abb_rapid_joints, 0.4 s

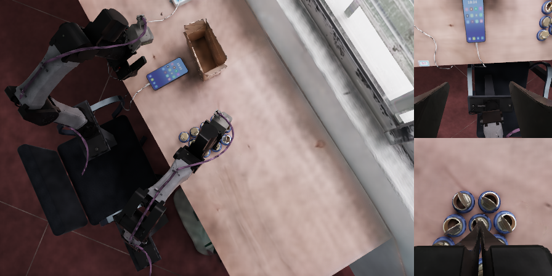R joints 26 110 66 5 0 0, 444 -9 67, 70 35 -63, 45 -89 0, 0. L joints 10 85 110 -87 4 9, 273 273 316, 48 1 -88, 0 -100 -1, 87. Camera 309 -191 1289, 7 14 -99, 89 -46 0
T_ROB_R: MoveAbsJ [26.3,110.1,66.0,5.3,-0.3,0.0], vmax, fine, tool0;
T_ROB_R: g_MoveTo 0.0;
T_ROB_L: MoveAbsJ [10.0,84.7,109.9,-86.9,4.3,9.5], vmax, fine, tool0;
T_ROB_L: g_MoveTo 86.9;

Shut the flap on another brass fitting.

T_ROB_R: MoveAbsJ [26.3,111.9,66.2,5.2,-0.3,1.3], vmax, fine, tool0;
T_ROB_L: g_MoveTo 87.0;
